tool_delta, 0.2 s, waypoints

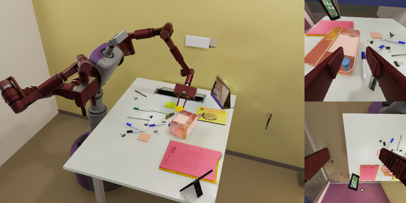R -344 862 1191, 0 100 1, 34 -1 94, 92. L 208 1134 1610, -33 50 -80, -94 -6 34, 40. Camera 1279, 0 56 83, 100 0 0

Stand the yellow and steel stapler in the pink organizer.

R500500500500500500500 L509509495488486503499
